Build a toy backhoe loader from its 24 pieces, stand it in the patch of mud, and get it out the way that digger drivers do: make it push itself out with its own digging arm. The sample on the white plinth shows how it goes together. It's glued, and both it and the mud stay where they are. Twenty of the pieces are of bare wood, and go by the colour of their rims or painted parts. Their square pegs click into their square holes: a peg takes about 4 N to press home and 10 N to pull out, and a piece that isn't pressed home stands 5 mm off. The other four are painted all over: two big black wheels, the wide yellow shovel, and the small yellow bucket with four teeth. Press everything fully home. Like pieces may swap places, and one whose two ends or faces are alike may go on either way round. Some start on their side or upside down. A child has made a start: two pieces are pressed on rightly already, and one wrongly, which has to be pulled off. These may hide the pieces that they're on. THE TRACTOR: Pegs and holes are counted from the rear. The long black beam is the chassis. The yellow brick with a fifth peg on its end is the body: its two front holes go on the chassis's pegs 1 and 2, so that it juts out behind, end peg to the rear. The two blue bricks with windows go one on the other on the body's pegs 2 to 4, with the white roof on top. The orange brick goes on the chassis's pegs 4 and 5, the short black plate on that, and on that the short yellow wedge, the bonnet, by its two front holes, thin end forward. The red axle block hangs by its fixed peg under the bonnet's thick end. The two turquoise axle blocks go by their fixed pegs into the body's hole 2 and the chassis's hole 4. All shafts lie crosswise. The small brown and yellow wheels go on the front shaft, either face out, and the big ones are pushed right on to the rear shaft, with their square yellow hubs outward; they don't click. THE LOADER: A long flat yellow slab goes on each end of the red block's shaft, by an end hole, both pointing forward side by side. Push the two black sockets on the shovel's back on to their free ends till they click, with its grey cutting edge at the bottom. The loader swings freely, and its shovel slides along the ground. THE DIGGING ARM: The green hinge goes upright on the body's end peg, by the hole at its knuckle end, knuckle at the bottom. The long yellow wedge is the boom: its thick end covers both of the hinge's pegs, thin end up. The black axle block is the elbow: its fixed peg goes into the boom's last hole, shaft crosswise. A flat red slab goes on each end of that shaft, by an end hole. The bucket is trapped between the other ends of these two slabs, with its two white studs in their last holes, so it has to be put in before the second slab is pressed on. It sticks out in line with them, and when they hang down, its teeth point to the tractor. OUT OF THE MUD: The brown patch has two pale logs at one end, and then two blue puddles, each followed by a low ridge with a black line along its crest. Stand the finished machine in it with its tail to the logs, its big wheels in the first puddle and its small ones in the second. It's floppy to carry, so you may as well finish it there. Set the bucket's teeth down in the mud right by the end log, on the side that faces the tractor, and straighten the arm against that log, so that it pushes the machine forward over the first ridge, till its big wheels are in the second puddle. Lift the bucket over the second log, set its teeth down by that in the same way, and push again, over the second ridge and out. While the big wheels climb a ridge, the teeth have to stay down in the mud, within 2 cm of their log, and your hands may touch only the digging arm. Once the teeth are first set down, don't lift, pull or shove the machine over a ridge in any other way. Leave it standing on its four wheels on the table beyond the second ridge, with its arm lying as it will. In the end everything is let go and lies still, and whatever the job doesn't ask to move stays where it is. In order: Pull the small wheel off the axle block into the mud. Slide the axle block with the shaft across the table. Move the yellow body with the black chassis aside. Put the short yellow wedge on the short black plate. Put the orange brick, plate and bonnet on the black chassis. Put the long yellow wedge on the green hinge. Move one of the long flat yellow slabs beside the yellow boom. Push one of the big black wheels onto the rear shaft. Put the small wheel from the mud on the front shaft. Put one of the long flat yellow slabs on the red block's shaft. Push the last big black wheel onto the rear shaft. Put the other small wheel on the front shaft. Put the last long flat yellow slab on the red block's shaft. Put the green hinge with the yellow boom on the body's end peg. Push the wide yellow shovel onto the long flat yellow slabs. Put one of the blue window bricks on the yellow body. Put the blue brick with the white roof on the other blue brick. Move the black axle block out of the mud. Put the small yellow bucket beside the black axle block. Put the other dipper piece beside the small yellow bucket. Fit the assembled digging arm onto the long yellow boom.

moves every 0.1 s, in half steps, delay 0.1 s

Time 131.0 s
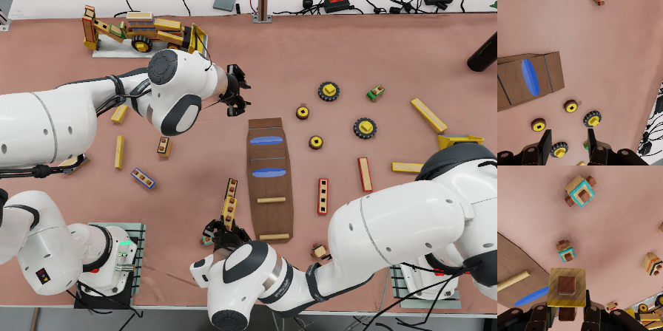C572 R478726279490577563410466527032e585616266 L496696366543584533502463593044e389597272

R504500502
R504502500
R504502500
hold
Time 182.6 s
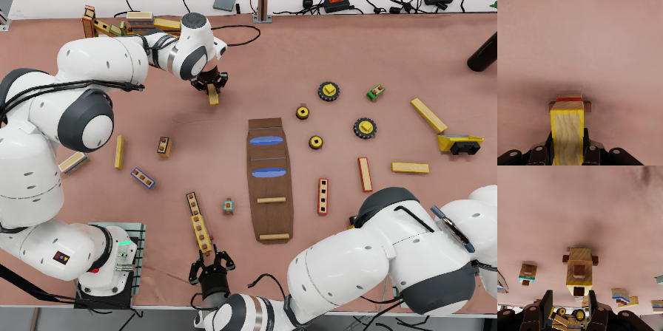C572 R462745259474560575406502466044e567637255 L460753405501600499599499515032e405627318

L498450496498496502490
L498458492
L496464492
L496468492
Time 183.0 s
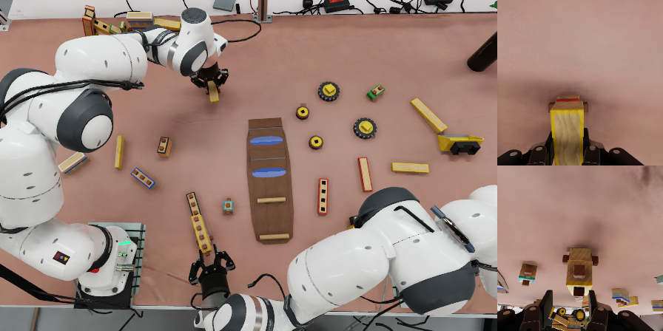C572 R462745259474560575406502466044e567637255 L460751406501600499599499515032e405626318

L494470490
L494470490
L494470490
L496472492
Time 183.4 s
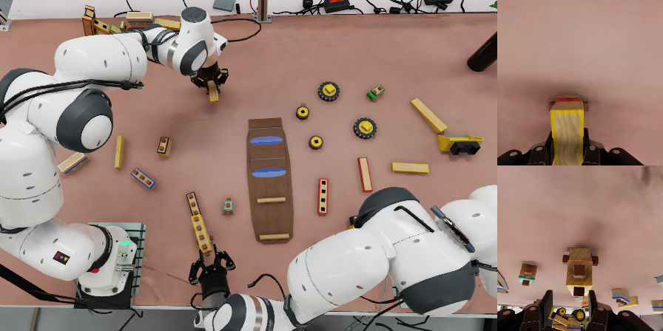C572 R462745259474560575406502466044e567637255 L460750406501600499599499515032e405626317

L496480494
L498490494
L498502494
L498508494
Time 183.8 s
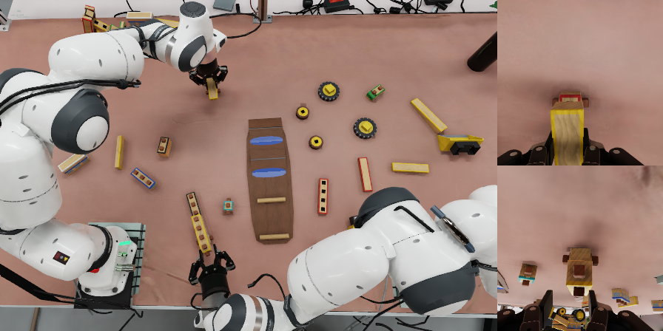C572 R462745259474560575406502466044e567637255 L460746406500600498599500516032e404624316

L498508496
L498504500
L500502504
L500500506
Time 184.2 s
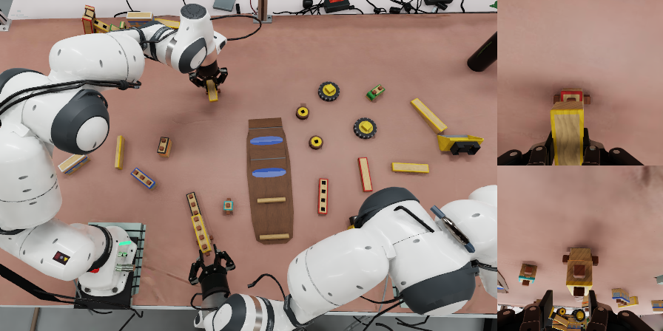C572 R462745259474560575406502466044e567637255 L460747404500600497599501516032e405624316

L500500506
L502500506
L502500504
hold
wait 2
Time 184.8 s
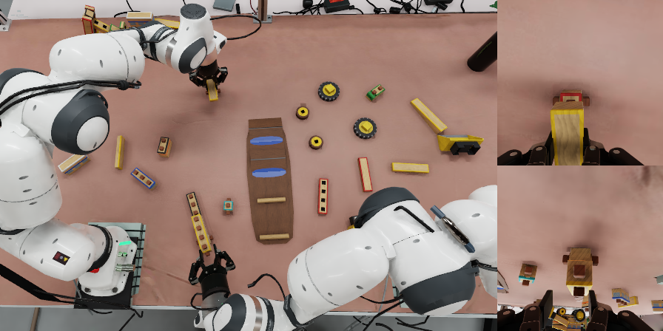C572 R462745259474560575406502466044e567637255 L460747405500600498599500516032e405624316

hold
L498510500
L498520500500502500490
L498526500
L498530500500504500490
L500530504
L500528506
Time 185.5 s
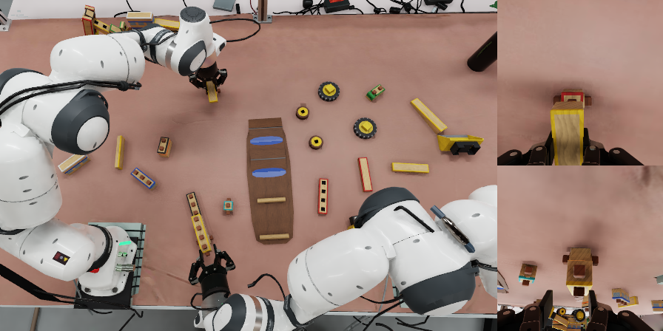C572 R462745259474560575406502466044e567637255 L459748404500600499599500516032e405624316

L502528508
L502530510
L502528510
L502526510
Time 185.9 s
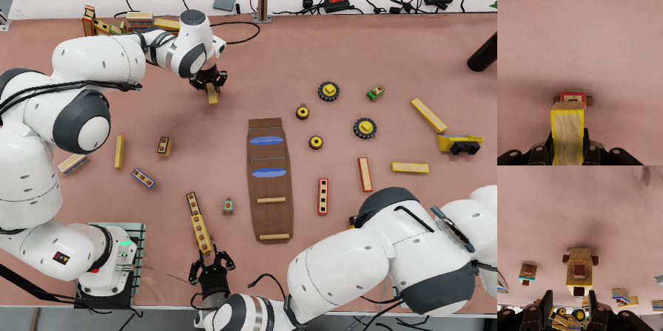C572 R462745259474560575406502466044e567637255 L459750404500600499599500517032e405624316

L502522510
L504518510
L504516510
L504514510
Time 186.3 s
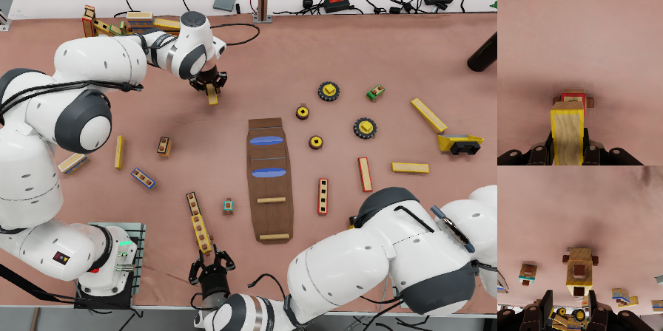C572 R462745259474560575406502466044e567637255 L459752404500600498599500517032e405625317

L504512510
L504510510
L504506510
L502502508
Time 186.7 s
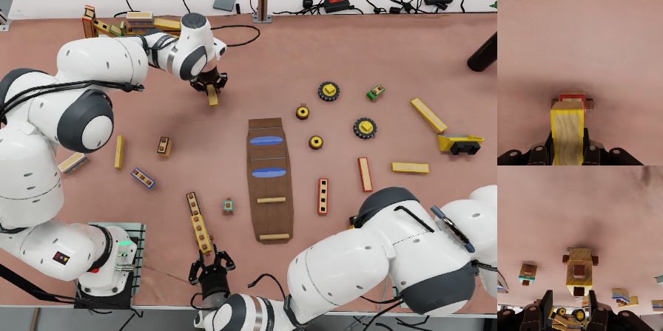C572 R462745259474560575406502466044e567637255 L459753404500600498599500516032e405626317

L500498504
hold
hold
L498498498
